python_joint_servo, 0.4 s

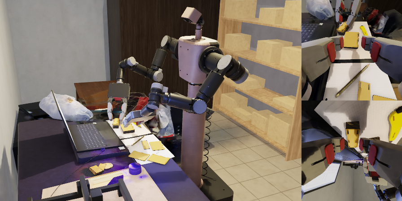R joints -65 99 -110 92 30 -83 -38, 528 -102 42, 29 64 -71, -90 43 1, 54. L joints -127 -87 114 -71 -66 79 64, 471 68 73, 4 -81 -58, -100 -3 -4, 64. Camera 956 1736 859, -32 -88 -34, -94 34 0
right.servo_j([-1.129, 1.733, -1.917, 1.601, 0.521, -1.453, -0.663])
right.gripper.move(0.054)
left.servo_j([-2.212, -1.515, 1.987, -1.239, -1.146, 1.375, 1.123])
left.gripper.move(0.064)

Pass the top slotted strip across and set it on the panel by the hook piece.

right.servo_j([-1.137, 1.734, -1.917, 1.604, 0.516, -1.450, -0.664])
right.gripper.move(0.058)
left.servo_j([-2.212, -1.534, 1.994, -1.211, -1.136, 1.354, 1.140])
